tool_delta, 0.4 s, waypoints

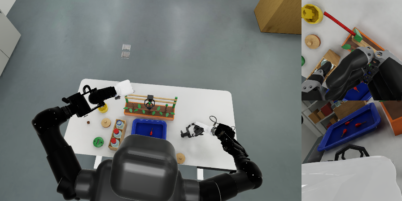R 257 1126 332, -91 36 -20, 1 50 87, 64, tips -37 117 193, -32 201 194, -41 131 146, -61 134 136, -82 139 129. L -132 956 506, 0 100 -3, 88 2 48, 77, tips 51 94 184, 52 201 192, 56 125 144, 76 130 135, 97 134 126. Camera 1180, 1 90 44, 100 -2 0

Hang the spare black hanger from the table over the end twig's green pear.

R549484488503488491456 L500500500500500500505t500501500i500500500
